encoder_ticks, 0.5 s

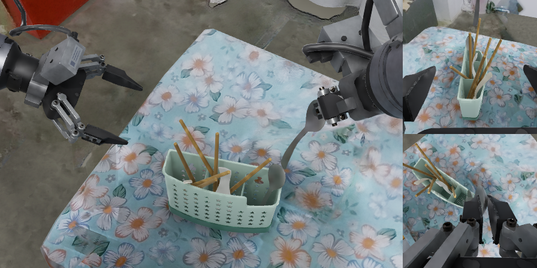R joints 72 48 -113 97 98 -35 -23, 556 -141 364, 30 39 -87, 81 -59 1, 10. L joints -24 -19 80 -111 -67 -1 22, 463 90 292, 37 -83 -42, -92 -40 0, 95. Camera 159 -217 868, 47 30 -83, 54 -84 0
2866,2592,761,3146,3160,1655,1783,10,1778,1837,2954,784,1280,2033,2303,95

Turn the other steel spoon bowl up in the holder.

2873,2632,694,3158,3198,1719,1806,0,1777,1837,2955,783,1281,2034,2303,95
